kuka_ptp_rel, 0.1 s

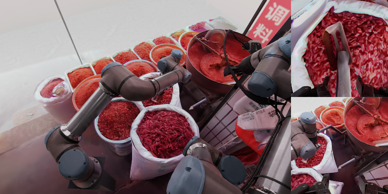R joints 54 -123 114 -100 -72 145, 396 -361 720, 43 6 -90, 6 -100 -4, 58. L joints 46 -26 49 -99 -90 2, 657 -105 262, -16 15 -98, 70 71 0, 52. Camera -133 48 1297, 55 0 -84, 3 -100 3

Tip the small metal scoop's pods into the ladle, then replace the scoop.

R: GRIP(57.9)
L: PTP_REL {A1 -0.02, A2 0.06, A3 0.10, A4 -0.20, A5 0.04, A6 -0.04}
L: GRIP(51.9)
